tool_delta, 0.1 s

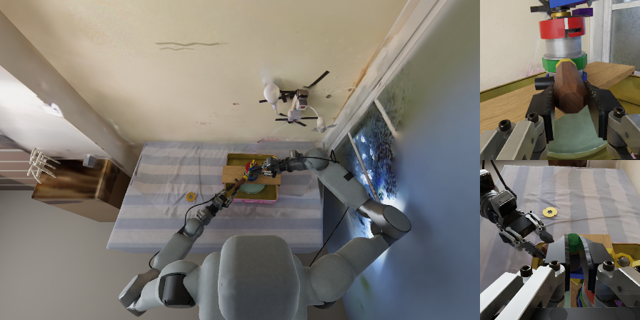R 45 1032 431, -87 49 3, 3 0 100, 14. L -37 1168 401, 71 0 71, 71 1 -71, 26. Camera 1293, -1 90 43, 100 1 0

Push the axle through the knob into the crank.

R503500508500500500486 L500500500500500500487
